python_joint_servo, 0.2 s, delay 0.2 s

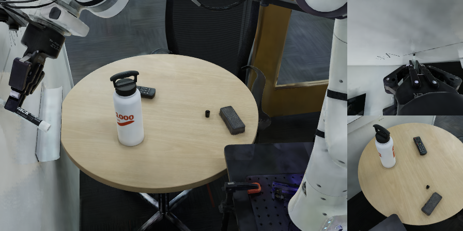R joints -19 8 4 -104 55 118 146, 24 679 509, -65 43 -63, 71 5 -70, 17. Camera -588 398 1010, 74 -4 -67, -6 -100 -1
arm.servo_j([-0.333, 0.148, 0.064, -1.817, 0.956, 2.063, 2.545])
arm.gripper.move(0.017)

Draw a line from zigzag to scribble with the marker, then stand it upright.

arm.servo_j([-0.366, 0.209, 0.047, -1.735, 0.963, 2.009, 2.500])
arm.gripper.move(0.000)
